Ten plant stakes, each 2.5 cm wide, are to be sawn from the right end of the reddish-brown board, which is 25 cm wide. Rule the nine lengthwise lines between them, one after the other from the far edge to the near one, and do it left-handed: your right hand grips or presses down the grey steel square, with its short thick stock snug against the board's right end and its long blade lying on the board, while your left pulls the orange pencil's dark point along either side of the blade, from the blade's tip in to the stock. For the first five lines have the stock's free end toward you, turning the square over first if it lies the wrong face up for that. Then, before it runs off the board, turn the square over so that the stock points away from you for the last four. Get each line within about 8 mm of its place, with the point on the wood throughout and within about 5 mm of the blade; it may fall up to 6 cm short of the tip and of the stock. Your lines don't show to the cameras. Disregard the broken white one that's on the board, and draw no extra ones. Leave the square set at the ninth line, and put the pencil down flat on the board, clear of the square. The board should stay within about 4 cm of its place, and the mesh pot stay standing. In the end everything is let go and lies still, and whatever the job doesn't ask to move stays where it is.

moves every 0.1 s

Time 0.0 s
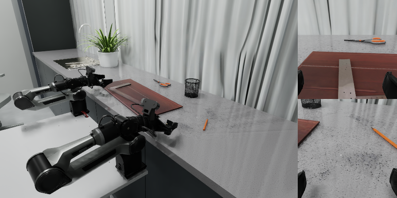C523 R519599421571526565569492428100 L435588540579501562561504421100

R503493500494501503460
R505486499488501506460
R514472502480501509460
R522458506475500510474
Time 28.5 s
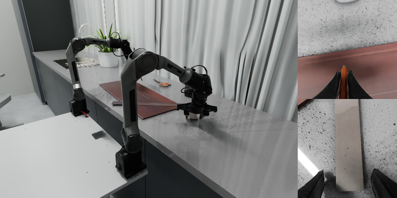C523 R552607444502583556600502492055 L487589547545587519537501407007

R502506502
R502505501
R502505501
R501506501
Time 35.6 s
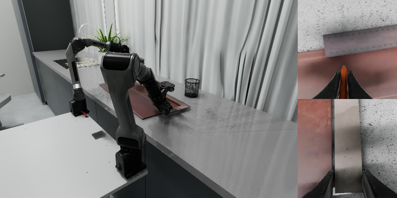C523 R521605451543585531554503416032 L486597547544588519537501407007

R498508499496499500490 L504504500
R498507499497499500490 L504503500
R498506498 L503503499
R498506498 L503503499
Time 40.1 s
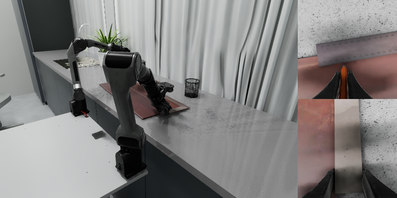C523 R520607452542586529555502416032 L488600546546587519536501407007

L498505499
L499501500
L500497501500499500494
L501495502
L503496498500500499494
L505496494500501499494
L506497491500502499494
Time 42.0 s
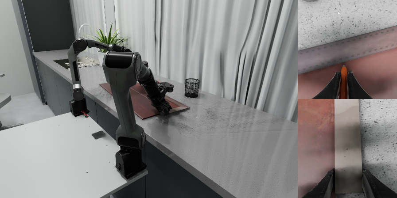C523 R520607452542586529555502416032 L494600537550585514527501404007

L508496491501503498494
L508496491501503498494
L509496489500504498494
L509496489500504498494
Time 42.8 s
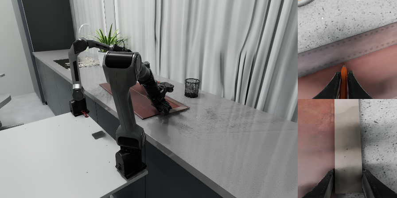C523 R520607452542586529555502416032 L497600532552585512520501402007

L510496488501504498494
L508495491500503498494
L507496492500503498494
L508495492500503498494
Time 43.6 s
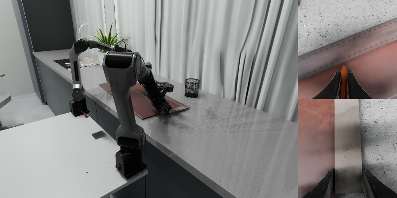C523 R520607452542586529555502416032 L501600526554584508514501401007

L508495490500504498494
L509495488500504497494
L509494488500504497494
L508495491500503498494
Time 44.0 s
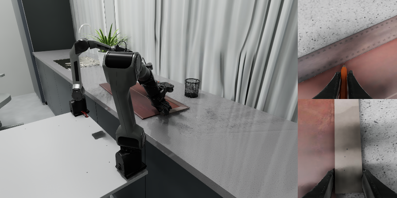C523 R520607452542586529555502416032 L503600524555583506510501401007

L508495491500503498494
L508494490500503497494
L509494488500504497494
L509494487500505497494
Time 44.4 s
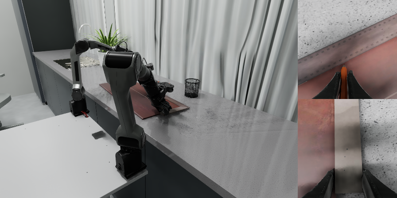C523 R520607452542586529555502416032 L504600521556583505507501400007

L508494490500503498494
L508494490500503498494
L508494489500503497494
L508494488500504497494
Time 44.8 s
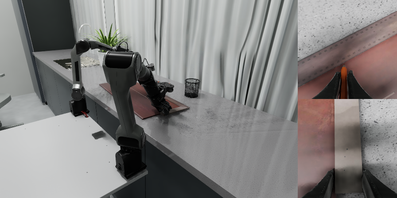C523 R520607452542586529555502416032 L506600518557582503504501400007

L509494488500504497494
L508494491500503497494
L508493490500503497494
L508493489500504497494
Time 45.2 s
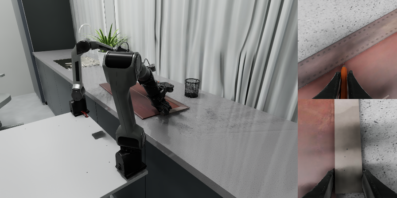C523 R520607452542586529555502416032 L508600516558582502500502400007

L509493487500504497494
L510493487499504497494
L508493490499503497494
L508493490499503497494
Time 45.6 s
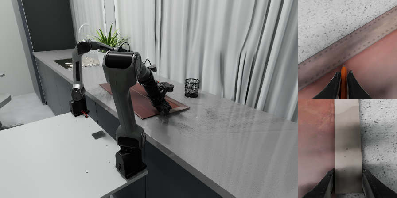C523 R520607452542586529555502416032 L510600513559581499497501400007

L508493489500504497494
L509492487500504497494
L510492486500504497494
L508493489499503497494
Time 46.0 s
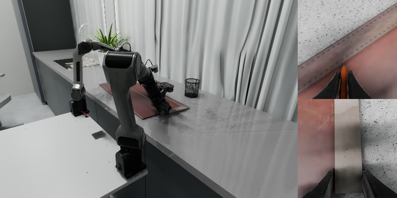C523 R520607452542586529555502416032 L512600510559581497493502400007

L507492490499503497494
L508492489499504497494
L509492487500504497494
L509492486500504496494
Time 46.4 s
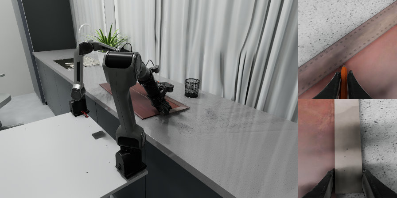C523 R520607452542586529555502416032 L513600507560580495490501401007

L507492489499503497494
L507492490499503497494
L508491489499504497494
L508491487499504497494
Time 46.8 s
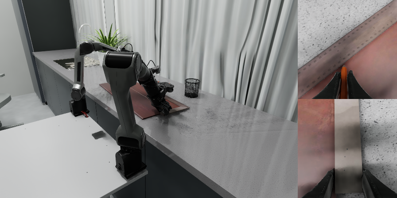C523 R520607452542586529555502416032 L515600504560579493487501401007

L509491486500505496494
L507491489499503497494
L507491489499503497494
L507491488499503497494
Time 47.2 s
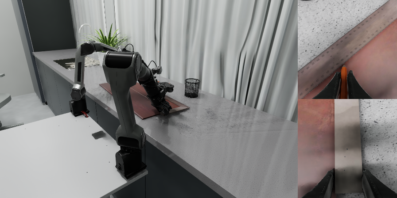C523 R520607452542586529555502416032 L517600502561579491483502401007

L508490486499504496494
L509490485499505496494
L507490489499504497494
L507490489499503497494
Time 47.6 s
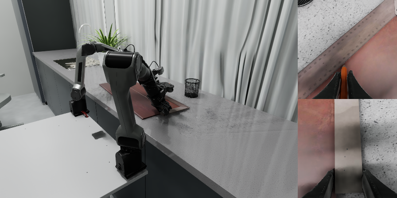C523 R520607452542586529555502416032 L519600499561578488479502402007

L507490488499503497494
L508490486499504496494
L508489486499504496494
L506489489499503497494
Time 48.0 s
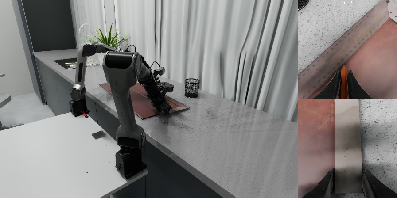C523 R520607452542586529554502416032 L521600496562578486476502403007

L506489489498503497494
L507489487498504496494
L508489486499504496494
L508488485499504496494
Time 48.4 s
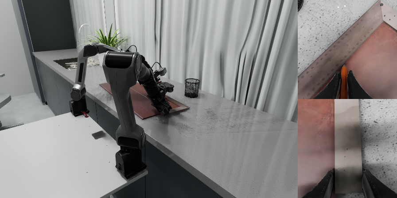C523 R520607452542586529554502416032 L522600493562577484472502404007

L506488488499503497494
L506488488498503497494
L507488488498504497494
L508488486498504496494
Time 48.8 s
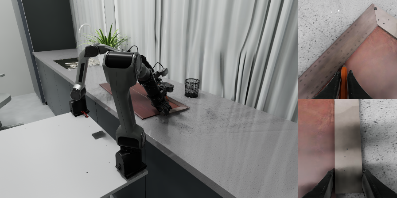C523 R520607452542586529554502416032 L524600490562577482469502405007

L508487486499505496494
L506487489499503496494
L506487488498503496494
L506487487498503497494
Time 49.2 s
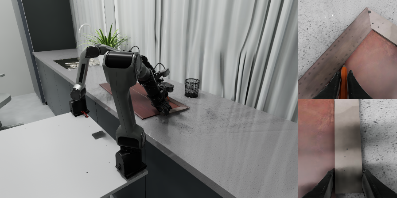C523 R520607452542586529554502416032 L526600488562576480466502406007

L507486486498504496494
L508486485498504496494
L505487488498503496494
L505486488498503497494
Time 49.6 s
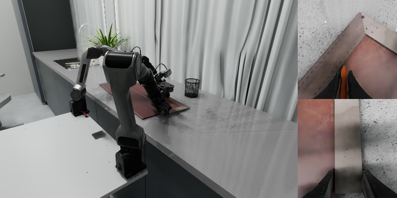C523 R520607452542586529554502416032 L528600485562575477463502407007

L506486487498504497494
L506486487498504496494
L505482490498503495494
L505478493498502495494
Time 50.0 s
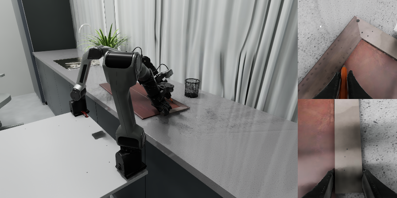C523 R520607452542586529554502416032 L529600483561575475460503409007

L505475494498501494494
L506472495498501494494
L505472496498500494494
L504473497498500494494
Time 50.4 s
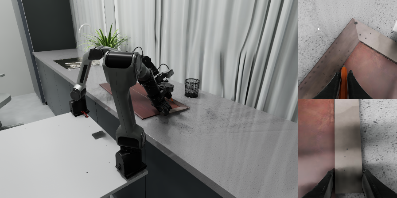C523 R520607452542586529554502416032 L530600482561575474458502409007

L504474498498499494494
L503475498498499494494
L503476498498499494494
L502476498498500494494
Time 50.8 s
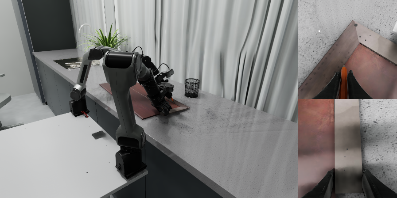C523 R520607452542586529554502416032 L531599482562574474459503409007

L502478498498500495494
L501482499498500496494
L501489499
L500496500
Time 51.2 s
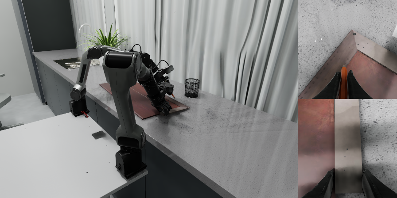C523 R520607452542586529554502416032 L531594481565571473459503409007

hold
hold
hold
R502498499501500500490 L489501515500494502494
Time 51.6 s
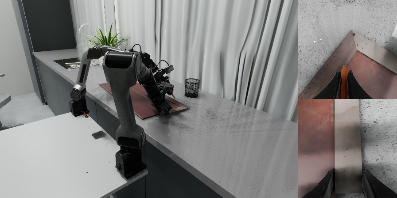C523 R520607452542586529554502416032 L531593481565571473459503409007

R503496499503500500490 L477503529500489504494
R503496499 L460505549500481507494
R502497499 L450508565500476509494
R496497496 L444509573500473510494
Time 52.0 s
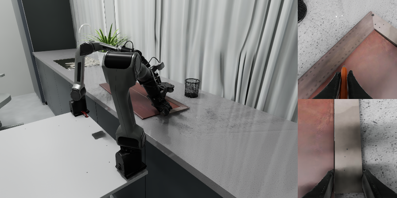C523 R520607451542586530556502417032 L518592496565575485477500403007

R491497493502500501490 L442510574500473511494
R487498489 L440512574500473512494
R485497488 L438516573500473514494
R490497492502502501490 L439519571500473515494
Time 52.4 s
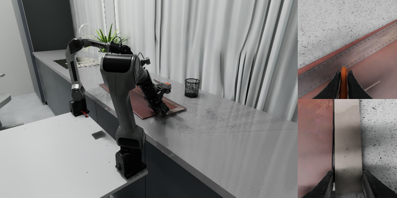C523 R516607448541586530557502418032 L499590520561579503508498400007

R496496497502503500490 L440522570500474515494
R500498500501503500490 L450527563500477513494
R502500500500503500490 L459532555499480512494
R503500500500503500490 L474529535499488510494
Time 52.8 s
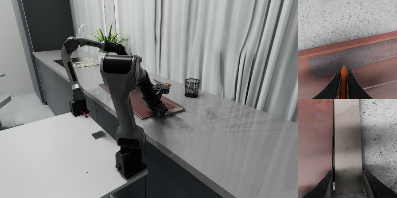C523 R515607448541586530557502418032 L485593540552583517533499406007

R503500500500503500490 L485524518499494509494
R503500500500503500490 L492519507500498507494
R503500500500503500490 L494518504500499507494
R502500501500503500490 L494518504500499507494
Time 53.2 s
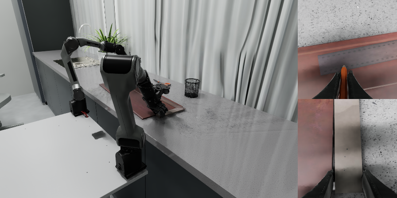C523 R515607448541586530557501418032 L483594542551584519535499407007

R501500503501503500490 L494518504499499507494
R500499504 L495517503499500506494
R499499504 L496514501499500505494
R500499504 L497508500500500504494
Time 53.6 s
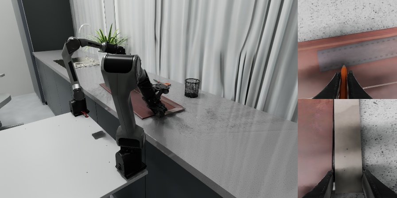C523 R514607448541586529557501418032 L482597543547586519536501407007

R500499503 L498504500
R501499502
R501499502
R501499502
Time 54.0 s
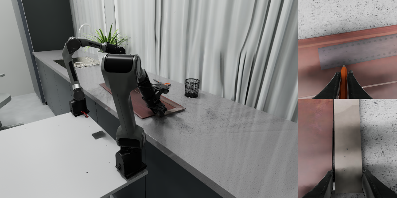C523 R514607448541586529556501417032 L481598543546587519536501407007

R501499502
R501500502
hold
hold
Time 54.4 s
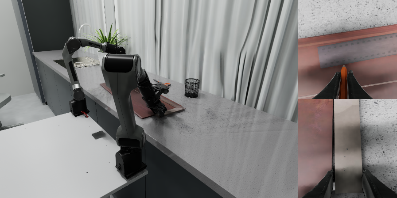C523 R514607448541586529556501417032 L481598543546587519536501407007

hold
R502497500502500500490 L500497499
R504495498503500500490 L498495499
R504495498 L499495499
R502496498 L500495499
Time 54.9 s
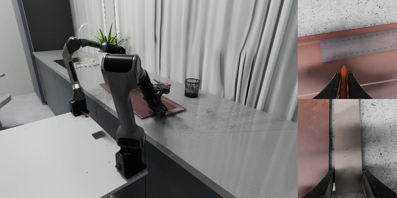C523 R515607448542586529555501417032 L481598543545587519536501407007

R500495499 L500495499
R499495499 L500495499
R498495500502501501490 L500496499
R496494500501502502490 L500496499
R496495501 L501497499
